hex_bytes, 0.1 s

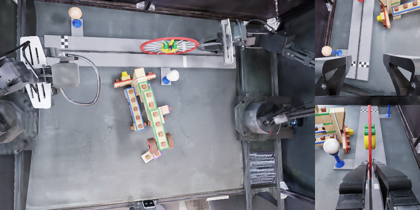R 357 737 267, -94 35 -7, -8 -1 100, 4. L -76 622 133, 50 81 31, 13 28 -95, 49. Camera 870, 27 96 7, 96 -27 0

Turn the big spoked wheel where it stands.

7CC7FD7D97F68627FFFFF800800800800800800358
